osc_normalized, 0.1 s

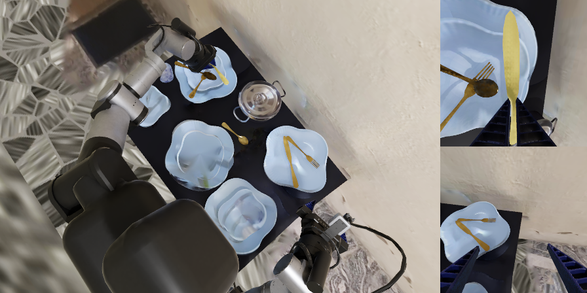R 433 -217 218, 80 14 -59, 14 -99 -4, 103. L 518 475 92, 48 -3 -87, 87 -7 48, 10. Camera 164 -13 1098, 15 19 -97, 78 -62 0

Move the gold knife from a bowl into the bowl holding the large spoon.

[0.000, 0.000, 0.000, 0.000, 0.000, 0.000, -1.00, 0.010, 0.012, -0.001, 0.004, 0.000, 0.017, 1.00]
